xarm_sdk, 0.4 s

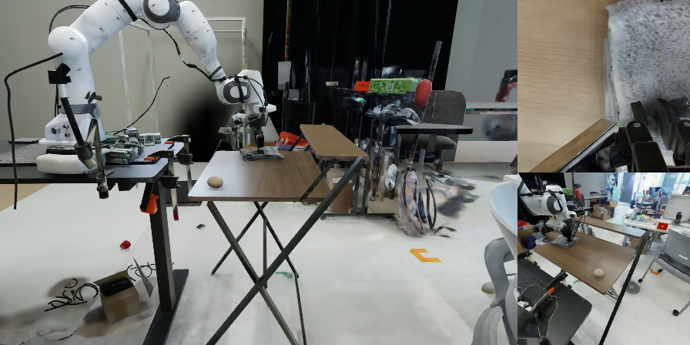R 653 208 30, 12 -2 -99, -18 98 -4, 16. Camera 697 -1203 357, -4 96 -28, 100 4 0
arm.set_servo_cartesian([652.9, 208.4, 29.6, -177.9, 6.6, -169.6])
arm.set_gripper_position(152)

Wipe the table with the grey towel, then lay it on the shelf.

arm.set_servo_cartesian([535.6, 226.7, 32.2, -179.4, 0.2, -179.6])
arm.set_gripper_position(0)
